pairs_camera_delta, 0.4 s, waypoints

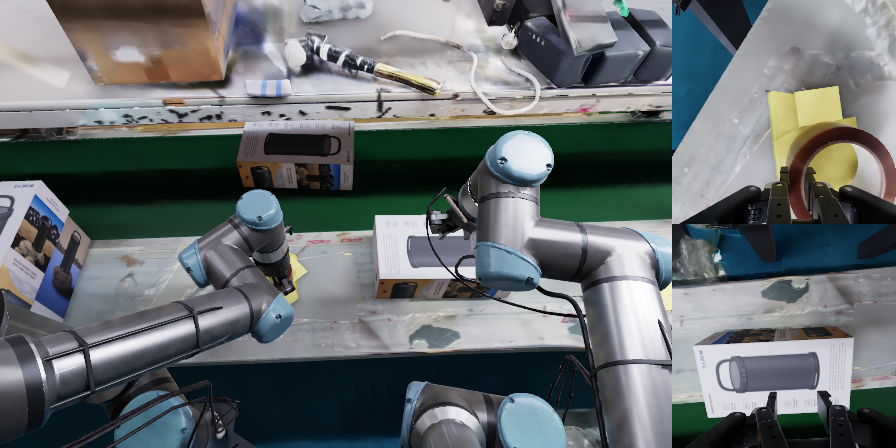R 231 18 807, 0 32 95, -100 -1 0, 44. L -133 144 975, 0 55 83, -57 -68 46, 17. Camera 972, 0 -56 -83

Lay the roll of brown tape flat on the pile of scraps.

R: position x=+0 y=+0 z=+0 rotation rx=+0.1 ry=+0.0 rz=+0.0 grip=-1 | L: position x=+1 y=+10 z=+11 rotation rx=-0.6 ry=-0.3 rz=+0.4 grip=-17
